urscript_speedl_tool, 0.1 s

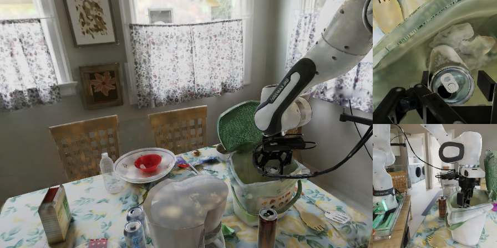R 297 537 787, 3 100 -2, -100 3 1, 67. Camera 710, -2 37 93, 100 7 0

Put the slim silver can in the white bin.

speedl(in_tool([0.000, 0.000, 0.000, 0.00, 0.00, 0.00]), a=5)
rq_move(61)
